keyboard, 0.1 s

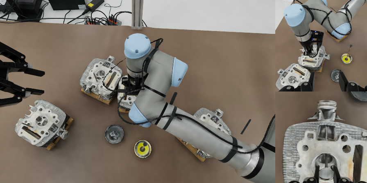R 23 718 321, 2 100 0, -100 2 4, 26. L -218 372 181, 65 74 15, 12 10 -99, 44. Camera 846, 3 92 40, 100 -3 0

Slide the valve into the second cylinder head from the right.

R> f1 x26 L> x1
